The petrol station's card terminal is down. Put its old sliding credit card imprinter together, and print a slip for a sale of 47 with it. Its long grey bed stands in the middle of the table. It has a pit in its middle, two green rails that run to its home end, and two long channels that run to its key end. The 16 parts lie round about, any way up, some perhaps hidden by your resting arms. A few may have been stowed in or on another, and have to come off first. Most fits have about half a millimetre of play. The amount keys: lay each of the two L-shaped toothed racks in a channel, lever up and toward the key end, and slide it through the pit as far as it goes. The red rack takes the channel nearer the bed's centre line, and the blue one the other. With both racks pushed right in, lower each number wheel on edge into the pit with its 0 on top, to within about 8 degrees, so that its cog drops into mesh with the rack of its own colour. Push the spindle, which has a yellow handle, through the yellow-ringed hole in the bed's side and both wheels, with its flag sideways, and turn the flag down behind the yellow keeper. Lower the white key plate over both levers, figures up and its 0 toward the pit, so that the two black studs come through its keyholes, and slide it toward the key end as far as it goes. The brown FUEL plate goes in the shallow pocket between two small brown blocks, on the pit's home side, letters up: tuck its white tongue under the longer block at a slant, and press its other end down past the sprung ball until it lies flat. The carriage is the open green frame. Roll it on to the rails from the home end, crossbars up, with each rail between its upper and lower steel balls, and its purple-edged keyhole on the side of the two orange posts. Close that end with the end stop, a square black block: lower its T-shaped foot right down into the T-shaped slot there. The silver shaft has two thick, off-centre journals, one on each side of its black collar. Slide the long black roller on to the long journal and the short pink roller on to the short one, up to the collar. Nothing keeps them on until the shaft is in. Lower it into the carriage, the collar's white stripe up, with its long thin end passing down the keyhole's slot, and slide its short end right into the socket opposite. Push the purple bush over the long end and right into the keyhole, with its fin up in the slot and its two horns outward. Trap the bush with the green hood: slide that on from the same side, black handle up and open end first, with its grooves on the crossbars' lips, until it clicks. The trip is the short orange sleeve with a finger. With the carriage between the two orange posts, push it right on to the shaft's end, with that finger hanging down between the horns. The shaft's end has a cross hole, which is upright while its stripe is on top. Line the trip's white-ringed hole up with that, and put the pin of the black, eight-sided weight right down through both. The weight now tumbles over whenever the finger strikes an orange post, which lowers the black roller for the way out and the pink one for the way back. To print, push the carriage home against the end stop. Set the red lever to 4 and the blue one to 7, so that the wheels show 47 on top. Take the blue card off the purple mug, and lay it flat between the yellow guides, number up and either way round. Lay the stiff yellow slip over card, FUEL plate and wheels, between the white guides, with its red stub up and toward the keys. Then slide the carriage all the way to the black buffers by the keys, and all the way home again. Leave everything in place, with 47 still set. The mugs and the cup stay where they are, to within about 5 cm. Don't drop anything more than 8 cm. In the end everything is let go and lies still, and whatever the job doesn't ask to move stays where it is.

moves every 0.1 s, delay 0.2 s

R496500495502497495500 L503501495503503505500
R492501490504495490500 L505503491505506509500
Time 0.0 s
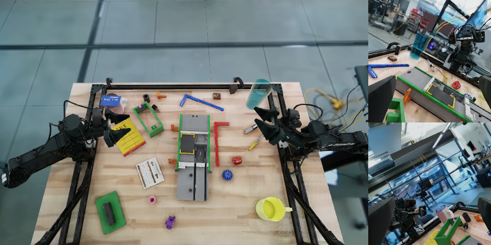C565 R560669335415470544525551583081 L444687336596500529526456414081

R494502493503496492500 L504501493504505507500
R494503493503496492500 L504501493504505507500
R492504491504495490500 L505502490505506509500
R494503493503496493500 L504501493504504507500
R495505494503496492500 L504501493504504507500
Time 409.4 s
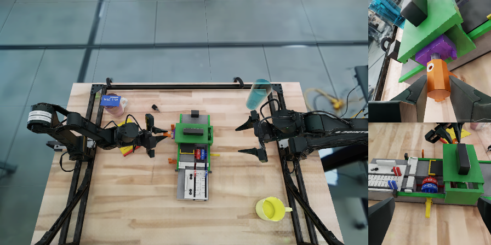C565 R547689317415552499498499600081 L479718336588537531496569428020

hold
L500500500501501498490
L501500500502502496490
L500501501502501498490
hold
hold
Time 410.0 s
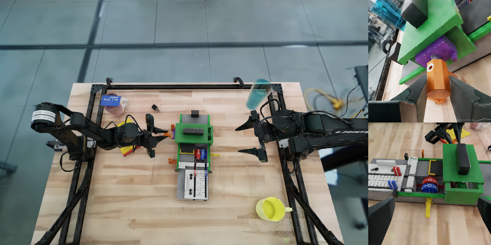C565 R547689317415552499498499600081 L479718336589534530497570429020

hold
L500501500
L500501499
L500500499
hold
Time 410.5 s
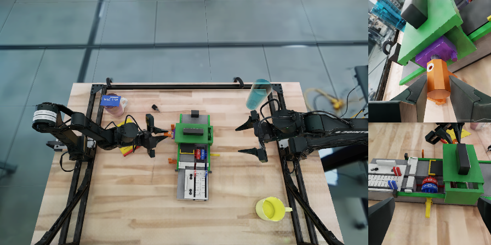C565 R547689317415552499498499600081 L479718336589534530497570429020

hold
L500499500
hold
hold
L500500501
hold
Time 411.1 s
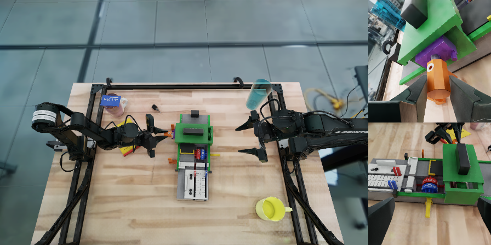C565 R547689317415552499498499600081 L479718336589534530497570429020

L500500500
L500500499
hold
hold
hold
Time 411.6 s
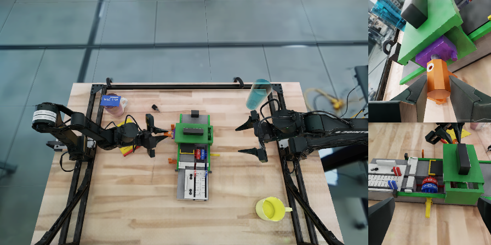C565 R547689317415552499498499600081 L479718336589534530497570429020

hold
L502500500
L504500499
L505500499
L506499500
L505500500
L505500500
L504500500
L500500500
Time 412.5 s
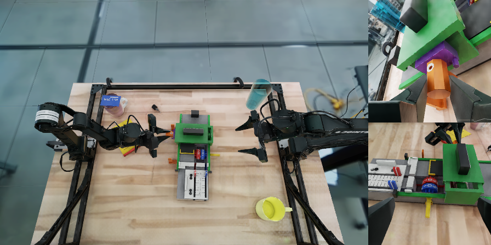C565 R547689317415552499498499600081 L482718336589534530497570429020

L500500500
hold
hold
hold
L500500500500500500514
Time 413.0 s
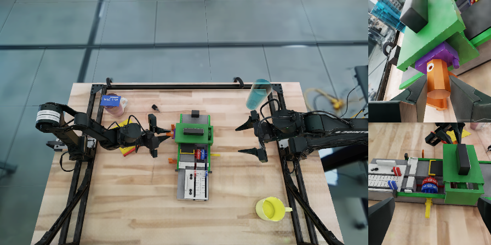C565 R547689317415552499498499600081 L482718336589534530497570429020

L500500500500500500510
L500500500500500500508
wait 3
L497499499
L495499498
L494498498
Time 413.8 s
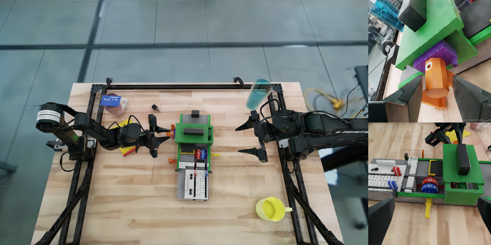C565 R547689317415552499498499600081 L481718336589534530497570429029

L495498499
L496497499
L495498499
L495498498
L496498498
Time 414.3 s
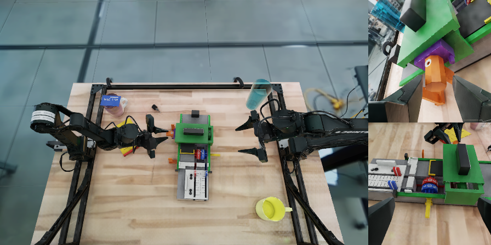C565 R547689317415552499498499600081 L479717335589534530497570429029

L496498498
L497498499
L496499499500500500540
L496498499500500500540
L496498498500500500540
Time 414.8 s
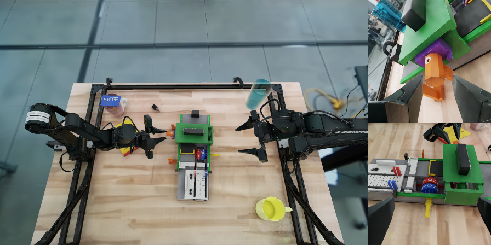C565 R547689317415552499498499600081 L477717334589534530497571429040

L495499499500500500521
L496498499500500500509
L498499499
hold
hold
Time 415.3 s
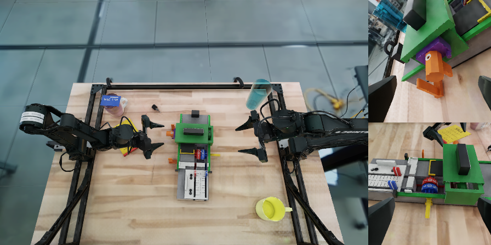C565 R547689317415552499498499600081 L475716333589534530496571429080

hold
L500488500
L500476500
L501457501500500500462
L500445500500500500462
L500440500500500500473
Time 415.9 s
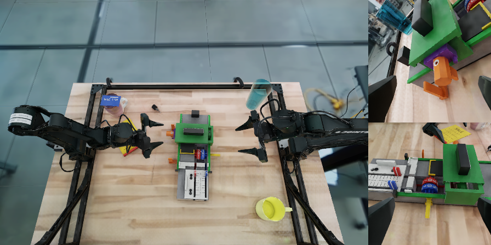C565 R547689317415552499498499600081 L475707334589534530497571429069

L499443500500500499492
L499454500
L499464500
L500481500
L500493499
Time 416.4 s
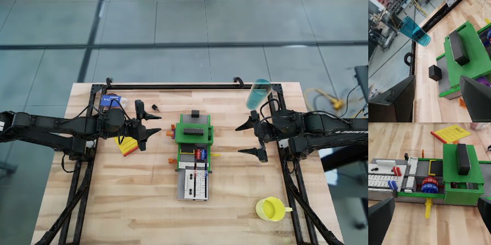C565 R547689317415552499498499600081 L475683334589534530497570429043

hold
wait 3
L501502502501500502500
L504507507502500507500
L506514515503501513500
L507521523504502518500
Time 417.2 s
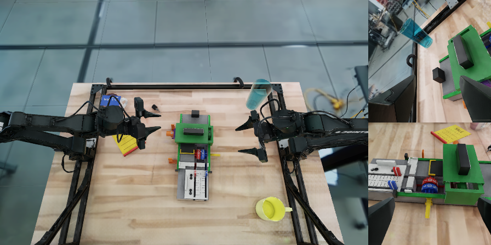C565 R547689317415552499498499600081 L476682335588537530494571430043

L507528530503504523500
L505534535501505526500
L500538539498506528500
L494539541494507527500
L488540543489508526500
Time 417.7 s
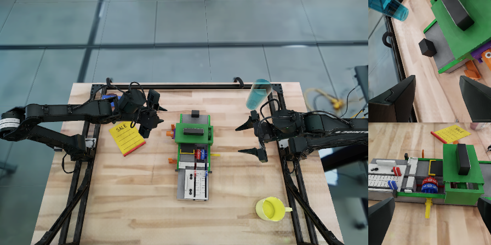C565 R547689317415552499498499600081 L478697350568569526462563433043

L483540541485509523500
L478538539482508519500
L475533535480507515500
L474528531479505510500
L475523526479504506500
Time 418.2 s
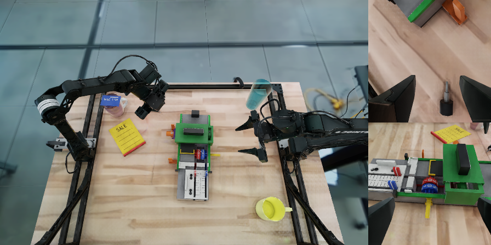C565 R547689317415552499498499600081 L468716370539592495435524428043

L477519522481502502500
L481513517484501500500
L486509513488500499500
L492505507493500499500
L497502503
